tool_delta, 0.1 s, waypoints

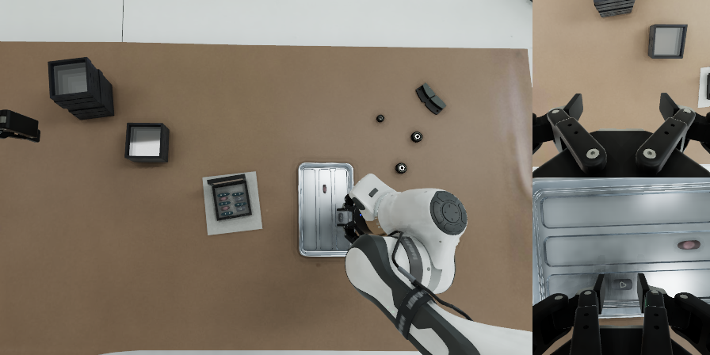R 215 860 30, -25 97 1, 4 0 100, 35. L -414 571 155, 1 100 3, 100 -1 0, 88. Camera 886, 3 99 15, 100 -3 0

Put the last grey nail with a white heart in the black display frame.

R497502512500500501499 L500500500
